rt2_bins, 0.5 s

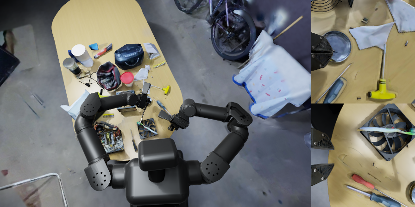R 285 -114 131, 6 13 -99, 88 -48 -1, 29. L 498 60 81, 34 -11 -93, -28 -96 1, 5. Camera 71 -3 1251, 32 0 -95, -3 -100 -1

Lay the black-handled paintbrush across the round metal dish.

0 128 128 128 128 128 128 185 177 110 123 128 127 103 255
